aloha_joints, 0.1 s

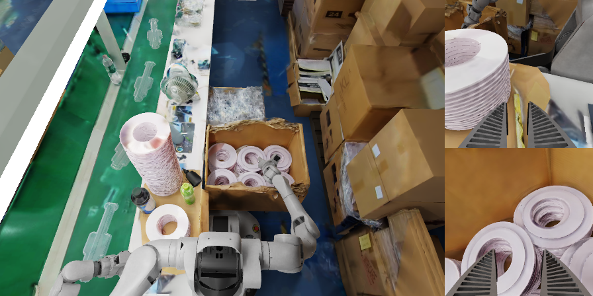R joints -53 -37 -30 -86 94 -18 -47, 655 -276 -125, 63 -4 -77, -48 -80 -35, 75. L joints 172 25 -57 -121 -28 -36 -72, 27 301 80, 24 -73 -64, -95 -32 1, 34. Camera -122 -3 1321, 52 0 -86, 2 -100 1
[3.001, 0.441, -0.996, -2.115, -0.492, -0.636, -1.263, 0.28, -0.924, -0.640, -0.518, -1.499, 1.645, -0.320, -0.828, 0.63]

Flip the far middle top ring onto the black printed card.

[3.001, 0.441, -0.996, -2.115, -0.492, -0.636, -1.263, 0.29, -0.921, -0.621, -0.511, -1.483, 1.643, -0.332, -0.841, 0.62]
